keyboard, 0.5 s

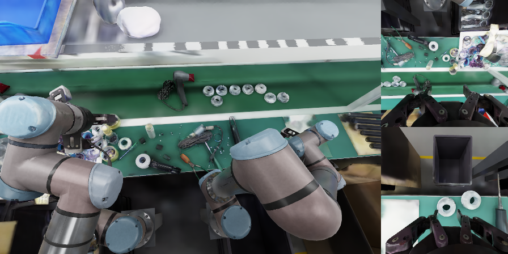R 547 888 265, 0 100 0, -100 0 -9, 54. L -300 561 276, -7 90 44, -100 -3 -9, 87. Camera 968, 4 91 42, 100 -5 0

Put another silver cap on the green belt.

R> d1 f33 x1
